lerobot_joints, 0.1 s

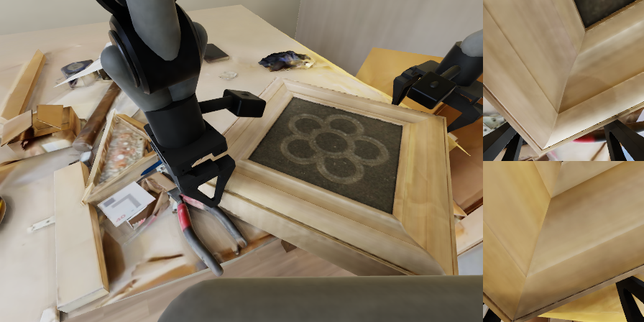R joints -104 67 -97 -89 11 -28 -68, 435 -278 25, 4 12 -99, 80 59 10, 90. L joints -120 62 -95 -127 94 70 -22, 273 116 37, -7 -14 -99, -83 -54 13, 69. Torso joints 487. Base. Camera 65 60 303, 69 0 -72, -1 -100 0
{"right_j1.pos": -103.9, "right_j2.pos": 66.8, "right_j3.pos": -97.4, "right_j4.pos": -88.6, "right_j5.pos": 11.3, "right_j6.pos": -28.0, "right_j7.pos": -68.5, "right_grip.pos": 100, "left_j1.pos": -119.6, "left_j2.pos": 62.3, "left_j3.pos": -94.9, "left_j4.pos": -127.3, "left_j5.pos": 93.6, "left_j6.pos": 69.8, "left_j7.pos": -21.6, "left_grip.pos": 77, "t1.pos": 486.7, "forward.pos": 0.0, "left.pos": 0.0, "turn_left.pos": 0.0}

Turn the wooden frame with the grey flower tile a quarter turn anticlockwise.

{"right_j1.pos": -102.7, "right_j2.pos": 65.8, "right_j3.pos": -96.2, "right_j4.pos": -86.6, "right_j5.pos": 11.2, "right_j6.pos": -30.2, "right_j7.pos": -69.0, "right_grip.pos": 99, "left_j1.pos": -120.2, "left_j2.pos": 62.7, "left_j3.pos": -95.2, "left_j4.pos": -128.1, "left_j5.pos": 94.8, "left_j6.pos": 69.6, "left_j7.pos": -20.9, "left_grip.pos": 70, "t1.pos": 486.7, "forward.pos": 0.0, "left.pos": 0.0, "turn_left.pos": 0.0}
